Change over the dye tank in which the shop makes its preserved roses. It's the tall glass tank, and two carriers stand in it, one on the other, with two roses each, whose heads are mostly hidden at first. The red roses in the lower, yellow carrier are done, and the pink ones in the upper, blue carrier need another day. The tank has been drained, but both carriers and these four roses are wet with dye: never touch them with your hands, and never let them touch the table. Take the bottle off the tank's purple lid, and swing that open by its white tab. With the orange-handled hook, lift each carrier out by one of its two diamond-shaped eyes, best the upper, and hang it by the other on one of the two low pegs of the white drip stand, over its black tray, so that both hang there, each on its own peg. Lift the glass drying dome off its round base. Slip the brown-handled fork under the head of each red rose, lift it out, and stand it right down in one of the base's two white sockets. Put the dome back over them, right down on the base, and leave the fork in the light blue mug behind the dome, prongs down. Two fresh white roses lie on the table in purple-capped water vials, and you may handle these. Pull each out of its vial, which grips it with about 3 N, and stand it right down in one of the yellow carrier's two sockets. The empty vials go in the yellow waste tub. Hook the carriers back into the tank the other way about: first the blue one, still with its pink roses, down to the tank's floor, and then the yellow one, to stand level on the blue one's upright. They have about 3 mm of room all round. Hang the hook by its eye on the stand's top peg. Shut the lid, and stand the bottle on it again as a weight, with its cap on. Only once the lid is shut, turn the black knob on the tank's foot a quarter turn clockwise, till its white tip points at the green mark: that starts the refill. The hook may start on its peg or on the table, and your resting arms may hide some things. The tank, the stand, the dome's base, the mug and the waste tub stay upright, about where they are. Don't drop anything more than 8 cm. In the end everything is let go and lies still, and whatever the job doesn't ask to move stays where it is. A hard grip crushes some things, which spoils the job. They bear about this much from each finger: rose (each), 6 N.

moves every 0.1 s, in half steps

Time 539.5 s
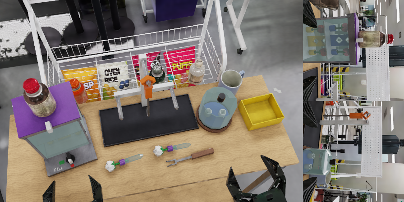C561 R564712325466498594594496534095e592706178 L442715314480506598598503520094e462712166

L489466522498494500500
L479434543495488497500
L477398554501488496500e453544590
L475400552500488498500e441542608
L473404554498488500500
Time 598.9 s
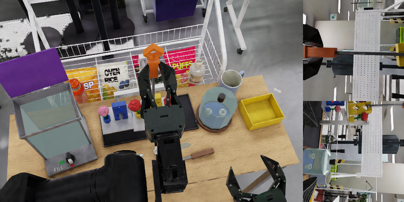C561 R564712325466498594594496534095e592706178 L502642353486497599401502486019e433672272

L561548502
L538532502
L533536501
L537546499500496498490e544542503
L549562498498494500490e557548501
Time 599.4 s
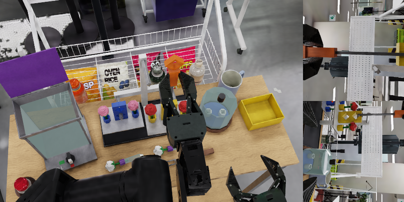C561 R564712325466498594594496534095e592706178 L513652353485497599401503485019e443679274

L531542500
L527542499500496500490
L531552500502494500490
L541572498498494502490
L525548499
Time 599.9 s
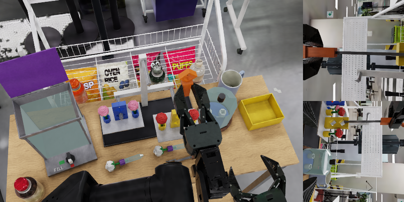C561 R564712325466498594594496534095e592706178 L521665353480497598402502480019e452686273

L517536516500496500490e529530490
L510532531e527528489
L507536528
L499516526
L499506524
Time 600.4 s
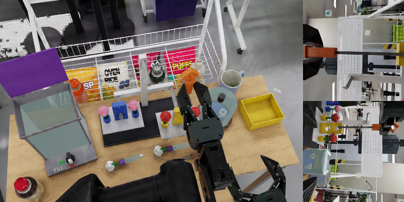C561 R564712325466498594594496534095e592706178 L523671360479497598402502479019e456690272

L495500524
L496494518
L497494516
L497494514
L497494514
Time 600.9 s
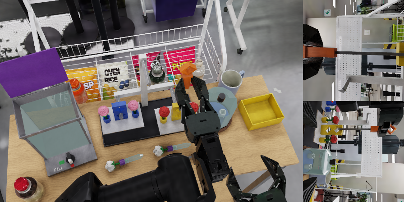C561 R564712325466498594594496534095e592706178 L522672364479497598402502479019e457689272

L497494514
L498494510
L499494504
L502492500
L502492500
L502492500
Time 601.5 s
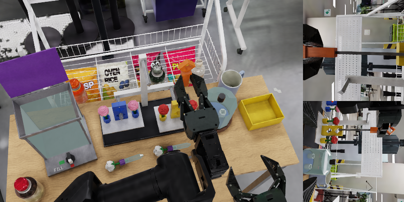C561 R564712325466498594594496534095e592706178 L521672366478497598402502478019e457689273

L502492498
L502496498
hold
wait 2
L500500500500498500490
L498502500
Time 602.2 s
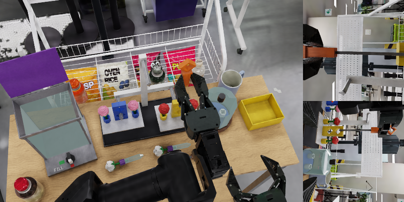C561 R564712325466498594594496534095e592706178 L522671366478497598402502478019e457689273

L495502513
L490504527
L489502533
L491500533
L494510521
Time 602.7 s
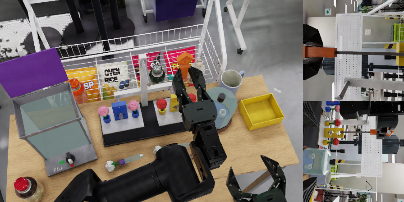C561 R564712325466498594594496534095e592706178 L520672372478497597402502478019e458688273

L494520507
L498526500e496498501
L500522500e495494503
L498512502
L498516502
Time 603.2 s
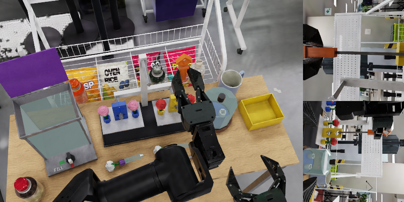C561 R564712325466498594594496534095e592706178 L520675372478496597403503478019e457688274

L498520502
L498526500
L498528500
L498522500
L498516502
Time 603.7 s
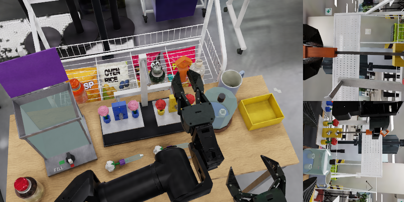C561 R564712325466498594594496534095e592706178 L520677373478496597403503478019e457689273

L498514502
L498514500
L500514500
L500514500
L500510500
L500504500
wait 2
L504502482
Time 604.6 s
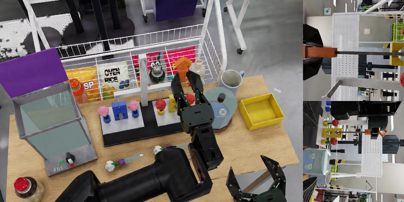C561 R564712325466498594594496534095e592706178 L520678372477497597403502477019e457689273

L507502467
L512500462
L510498463
L506498469
L507496475
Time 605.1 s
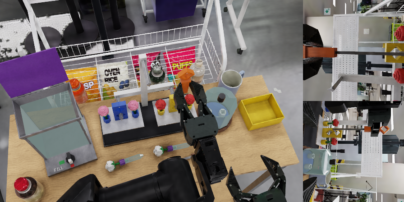C561 R564712325466498594594496534095e592706178 L522679364477497597403502477019e456690272

L503482486
L501470494
L496432499
L496404501
L468428496
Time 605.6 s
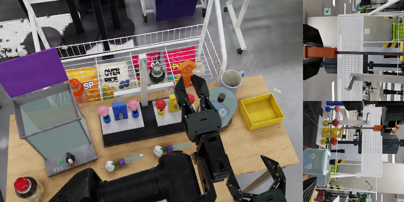C561 R564712325466498594594496534095e592706178 L520667363477497597403502477019e455686274

L441476490
L435504491498500500490
L448516487
L448530485e453530462
L446544485e452536453
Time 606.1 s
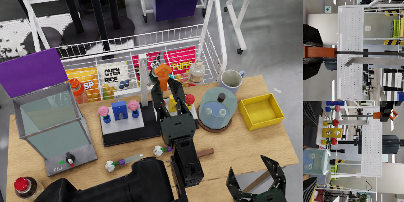C561 R564712325466498594594496534095e592706178 L505671360477498597403502477019e442689268

L467526489
L481532494498500500490
L484550497
L480568498
L488544500e493526474
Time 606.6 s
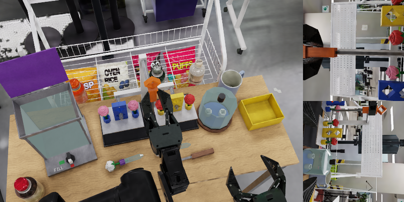C561 R564712325466498594594496534095e592706178 L499683359478499597403502478019e436694261

L495534503e502524480
L497532504
L497536504
L499530504
L497524504498502500490
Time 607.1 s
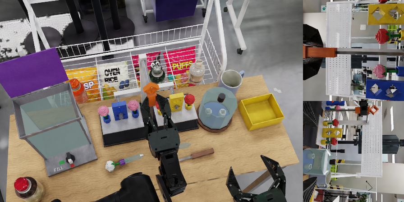C561 R564712325466498594594496534095e592706178 L499691360478499598403502478019e437698258

L500518502
L498514502
L500514500
L500514500
L500514502
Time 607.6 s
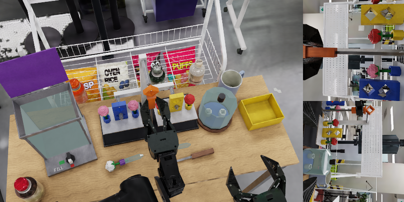C561 R564712325466498594594496534095e592706178 L499695360478500598402502478019e437700256

L500510502
hold
hold
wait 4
L499498506502500502490
L498498512504500503490
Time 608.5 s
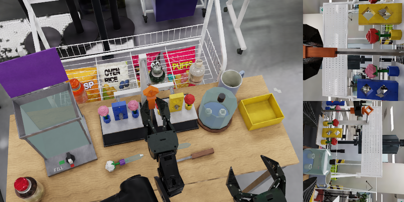C561 R564712325466498594594496534095e592706178 L499696361479499598402501479019e437700256

L497498516506498501490
L497496516
L497500516
L495498515
L495494515502500502490
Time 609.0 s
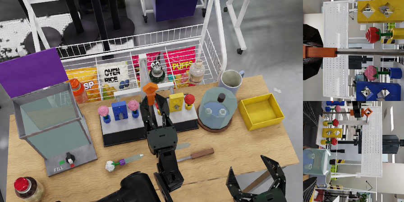C561 R564712325466498594594496534095e592706178 L498696365478497598402501478019e439700257

L494494517
L494496517
L495496515
L495494515
L496494511
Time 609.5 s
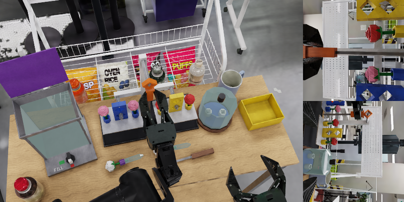C561 R564712325466498594594496534095e592706178 L497696368478496598402500478019e439699258

L495496513
L497496516
L494496517
L495496515
L493496515
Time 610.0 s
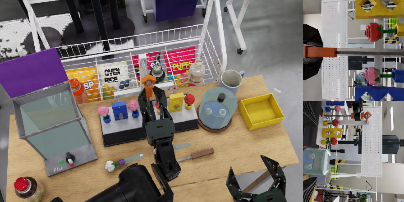C561 R564712325466498594594496534095e592706178 L497697371478496598402500478019e440699259

L494496517
L494494517
L494496517
L494496517
L495496515
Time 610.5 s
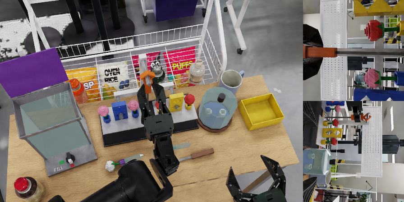C561 R564712325466498594594496534095e592706178 L496697375478496598402500478019e441698260

L495496515
L495496515
L494500509
L497506504
L498508502
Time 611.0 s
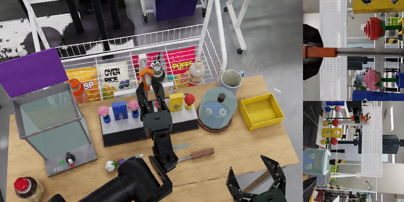C561 R564712325466498594594496534095e592706178 L495697377478496597402500478019e442698261

L500508500500500500530
L500502500500500500530
L500502500500500500525
L500502500500500500510
hold
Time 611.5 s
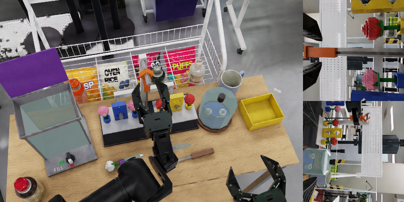C561 R564712325466498594594496534095e592706178 L495698377478496597402501478047e442699260

hold
hold
hold
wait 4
R504498509494492499460 L506502471
R507496518488482498460 L512502441
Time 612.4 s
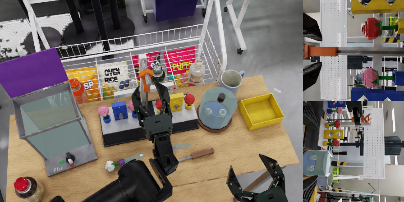C561 R564713325462502592592498538084e595707180 L496698374477496597403501477047e441699259

R512486523489480496462e597502544 L518504430
R511488535485484493476e611502564 L510502433498504489500
R507494546480484490492 L498504432495504483500
R502492562480492490500 L484504438495504474500
R500492571478500489500 L478500447496506471500
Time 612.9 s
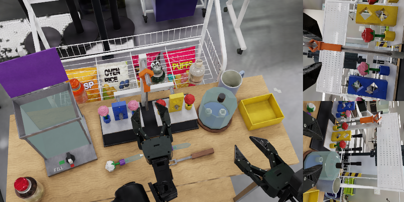C561 R566714336452522585587502549053e614710199 L495700357480502598403513480048e434702251

R495488546489502494500 L485500472497504483500
R494486548491506492500e513518586 L486498479496504481500
R490506559480510490500e501524623 L477500473495506473500
R489492555486506491500 L477498475496504479500
R486492556487508493500 L479500475496504479500
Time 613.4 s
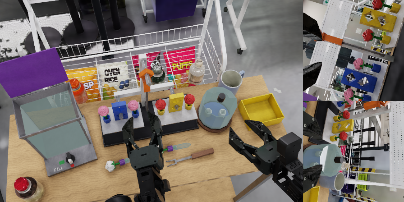C561 R564714349460538583590501543053e614716226 L490701351485509598406531483048e426703242

R486506567480512490500 L477498473495506474500
R482496560485510493500 L477502475494504478500
R483492562485510493500 L479498475497504477500e478502459
R484504566479512492500e451476629 L475500472495504473500e473500452
R481494561483508492500e484462609 L477502475496504479500
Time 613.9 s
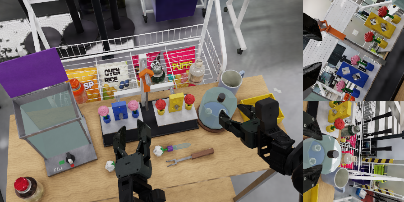C561 R561716364472555579595501533053e603716255 L484702344492516598415550485048e419702232

R497496534493504494500 L475498472497506475500
R504500511 L470502465492506468500
R500502500 L465500460493506466500
Re527490499 L467498461495506466500
Re535486499 L465502460493506466500
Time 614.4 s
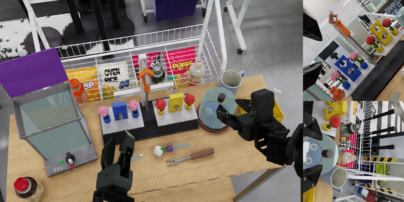C561 R561715367474557578595500532053e605712261 L476704336503523597432572486048e409695220

R506506501 L467500461493506466500
R496502497 L480498478496504481500
R496500497 L484498480497504483500
Re543480499 L481498476497504477500
Re551474498 L479500475496504479500
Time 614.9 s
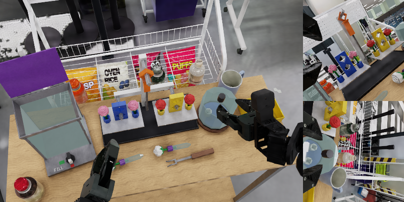C561 R561715367474557578595500532053e610710261 L469705329513525596448584485048e402684210

R506506501 L491498486498502489500
R496502497 L492496488498502491500
Re539476498 L492498488498502489500
Re549470498 L490496488498502489500
R508504502 L492500488498502489500
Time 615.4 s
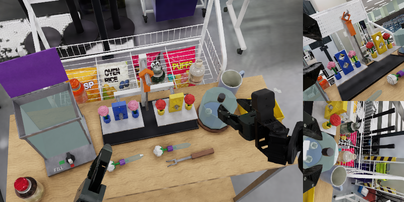C561 R561715367475557578595499532053e616707261 L467705326517526595457589484048e398677206

R498504498 L492496490500502492500
L492498488498502491500
Re535476499 L494496491498502491500
Re533478501 L499496494
R504502501 L500496498
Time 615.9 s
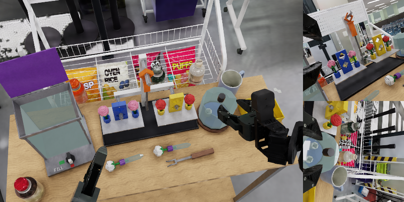C561 R561716367474557578595499532053e620705260 L465705324520526594462591483048e396671205

hold
hold
hold
hold
hold
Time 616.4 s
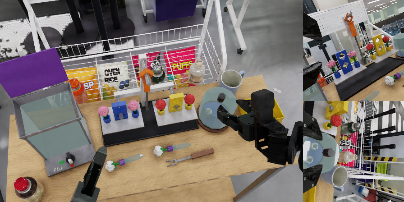C561 R561716367474557578595499532053e620704260 L465705324520526594462591483048e396670205

hold
hold
hold
R495512515
R492520527
R489522526
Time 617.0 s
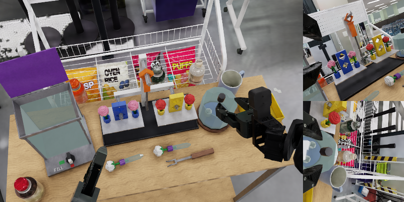C561 R560718371475557578595499531053e620704262 L465705324520526594462591483048e396670205

R491512514
R491510513
R493510515
R491512513498500502500
R492510511
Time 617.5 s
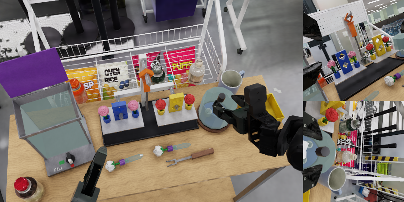C561 R559721374475558578595500531053e618704264 L465705324520526594462591483048e396670205

R492508511
R492508511
R492510511
R494506507
R495502503500500502460
